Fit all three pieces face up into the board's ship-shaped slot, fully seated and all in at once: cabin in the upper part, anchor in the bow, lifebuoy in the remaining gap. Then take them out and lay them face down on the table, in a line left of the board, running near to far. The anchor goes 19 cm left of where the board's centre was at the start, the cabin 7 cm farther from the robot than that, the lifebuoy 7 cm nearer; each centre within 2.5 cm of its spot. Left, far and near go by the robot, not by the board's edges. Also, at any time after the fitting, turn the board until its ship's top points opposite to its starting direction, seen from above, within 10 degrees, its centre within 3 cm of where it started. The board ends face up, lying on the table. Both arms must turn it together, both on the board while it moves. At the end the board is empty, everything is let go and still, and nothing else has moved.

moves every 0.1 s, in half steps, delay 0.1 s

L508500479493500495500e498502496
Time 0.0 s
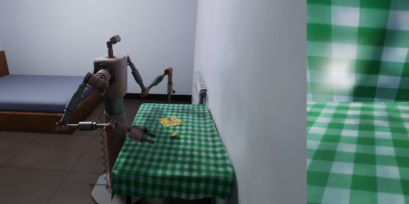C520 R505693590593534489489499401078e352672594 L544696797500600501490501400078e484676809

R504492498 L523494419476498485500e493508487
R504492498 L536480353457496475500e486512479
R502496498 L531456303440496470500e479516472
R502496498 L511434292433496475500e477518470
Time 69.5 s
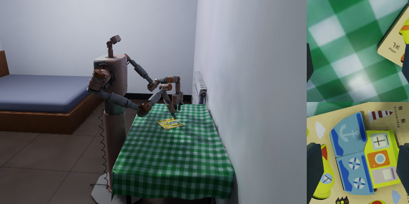C520 R549702703541590512522503402051e482658624 L557701735501600499445500417060e509652798

R517500510499486488500e488514501 L480492516500480502500
R515500510499488490500e484518504 L479494514500480502500
R509500509501492492500 L483496514500484500500
R511504509501492492500 L485494510500486500500
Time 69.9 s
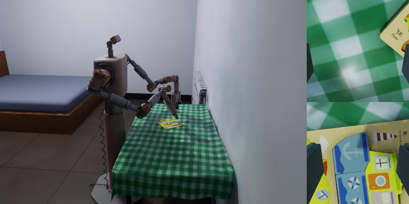C520 R552702704546587515530501405051e481660623 L553700738501600499457500409060e507655800

R511510509501490492500 L485494506500486500500
R511512509499490492500 L486496504498486500500
R509510507499492492500e484516504 L486496504498488500500e497504512
R509508507501494494500e482518504 L489496505500488500500e499502512
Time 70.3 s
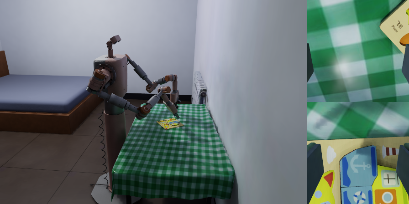C520 R555704706551584519538498407051e479662622 L550699740501600499468499405060e506657801

R507510507502494496500 L490496505500490500500
R505506506 L492498503
R500506500 L492498503500496500500
R500508498 L492498503500492500500
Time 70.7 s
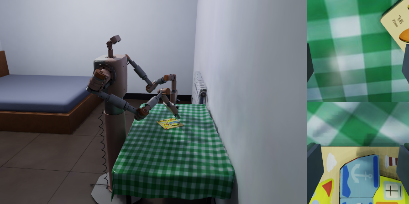C520 R556705708552583521540498408051e478664623 L548698740501600499473499404060e505658802

R500508500 L492498503500492500500
R500508498 L492498503500494500500
R500508498 L494498501500494500500
R500506500 L494498501498494498500
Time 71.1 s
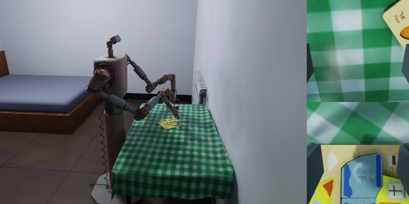C520 R555706708552583521540499408051e477664623 L547698741501600499479499402060e504659803

R500506500e490508505 L494498503498494500500
R500506500e490508505 L494498503
R498504500 L496498500500496500500
R500504500 L496500500
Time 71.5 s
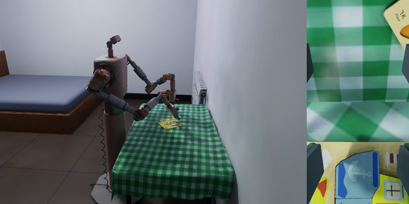C520 R555708707552583521540498408051e476665623 L546697741501600498482498402060e503660803

R500504498 L494500501500496500500
R500504500 L496498502500494500500
R500504500 L496498500
R500504500 L496498500500496500500
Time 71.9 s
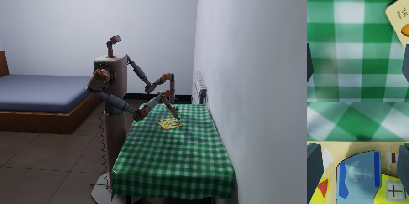C520 R556708707552583521540498408051e476666623 L545697742501600498485498401060e503660803

R500504498 L496498502
R500504498 L496498502500496500500
R500504500 L496500500
R500504500 L496500500500496500500
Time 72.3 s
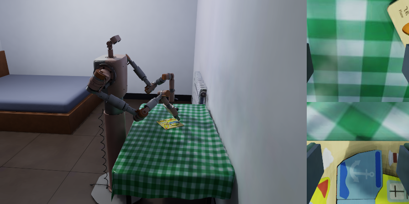C520 R555709707552583521540498408051e476666623 L544697742501600498488499401060e502661803

hold
Le503496508
Le503496508
hold
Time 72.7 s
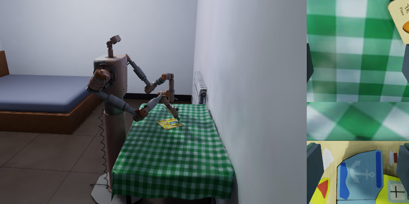C520 R555709707552583521540498408051e476666623 L543697742500600498490498401060e502661803

hold
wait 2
R502508502
R504516504
R504518502500502498500
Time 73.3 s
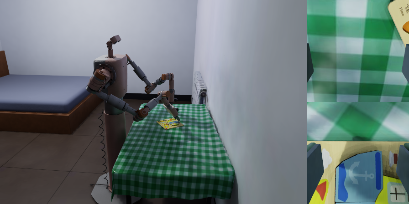C520 R556711707552583521540498408051e475666623 L544697742501600499490499401060e502661803

R502514502
R500510502
R502510500
R502512498
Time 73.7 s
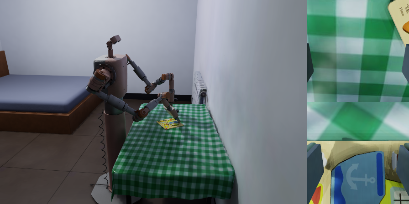C520 R557713707553582521540498408051e475667623 L544697742501600499490499401060e502661803

R500512498
R500508498
hold
hold
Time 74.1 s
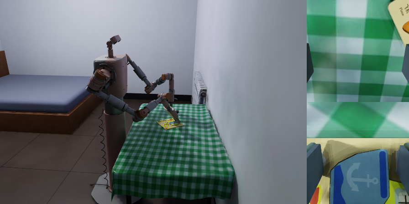C520 R556714707553582521540498408051e474667623 L544697742501600499490499401060e502661803

hold
R500500500500500500495
R500500500500500500495
R500500500500500500492
R500500500500500500492
R500500500500500500492
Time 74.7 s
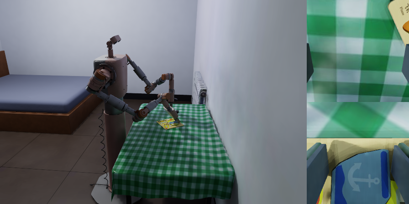C520 R557714708553582521540498408041e474667623 L544697742501600499490499401060e502661803

R500500500500500500492
R500500500500500500492
R500500500500500500492
R500500500500500500495
